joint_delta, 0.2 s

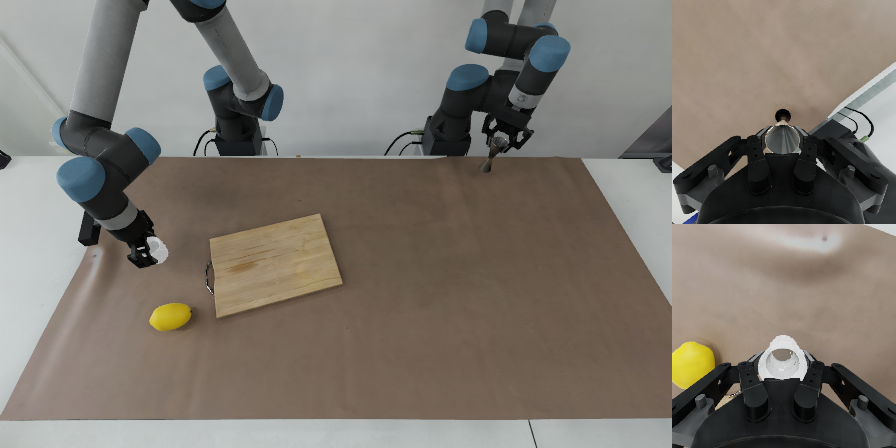R joints -204 -69 107 -127 -90 52, 568 -513 73, 0 0 -100, -97 -23 0, 55. L joints -200 -127 144 -107 -90 22, 250 457 141, 0 0 -100, -66 -75 0, 36. Camera 981 -48 804, -56 2 -83, 1 100 1

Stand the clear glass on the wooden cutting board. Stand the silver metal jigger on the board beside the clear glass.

R500498500500500500460 L500500500500500500464
